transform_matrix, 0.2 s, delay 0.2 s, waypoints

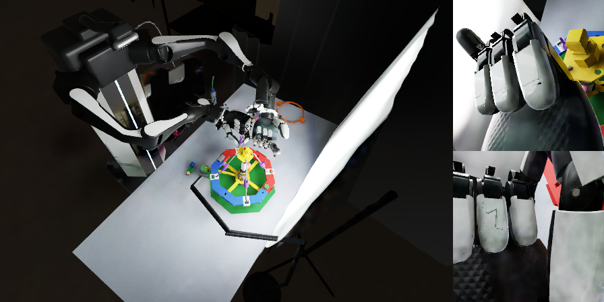R 454 174 203, 68 -59 -44, -66 -75 -1, 14, tips 39 87 65, 40 49 70, 23 74 8, 39 72 -5, 53 72 -17. L 623 168 360, 96 -16 23, 10 -57 -82, 40, tips 29 -105 73, 31 -40 76, 20 -74 9, 32 -73 -5, 47 -73 -20. Camera 792 -290 1024, -36 40 -84, 74 67 0
right matrix: 0.324 -0.657 0.681 0.454 -0.292 -0.754 -0.589 0.174 0.900 -0.009 -0.436 0.203; gripper: 0.014; thumb: 0.039 0.087 0.065; index: 0.040 0.049 0.070; middle: 0.023 0.074 0.008; ring: 0.039 0.072 -0.005; little: 0.053 0.072 -0.017
left matrix: -0.265 0.098 0.959 0.623 -0.805 -0.570 -0.164 0.168 0.531 -0.816 0.230 0.360; gripper: 0.040; thumb: 0.029 -0.105 0.073; index: 0.031 -0.040 0.076; middle: 0.020 -0.074 0.009; ring: 0.032 -0.073 -0.005; little: 0.047 -0.073 -0.020

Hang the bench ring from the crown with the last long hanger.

right matrix: 0.328 -0.645 0.690 0.454 -0.298 -0.764 -0.573 0.174 0.897 -0.018 -0.442 0.194; gripper: 0.000; thumb: 0.039 0.088 0.066; index: 0.040 0.048 0.070
left matrix: -0.263 0.099 0.960 0.623 -0.806 -0.568 -0.163 0.168 0.529 -0.817 0.230 0.360; gripper: 0.045; thumb: 0.030 -0.104 0.073; index: 0.031 -0.040 0.075
